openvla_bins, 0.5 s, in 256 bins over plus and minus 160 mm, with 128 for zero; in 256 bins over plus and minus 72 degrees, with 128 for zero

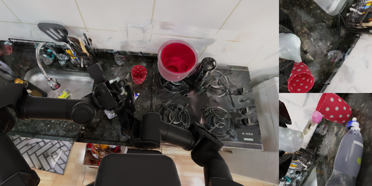R -106 -20 805, -29 -65 70, -83 53 16, 67. L -122 -47 807, -1 -26 97, 88 -46 -11, 56. Camera 1036, 4 -33 -94

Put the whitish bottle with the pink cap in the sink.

162 163 106 112 96 130 130 122 127 137 126 139 129 40
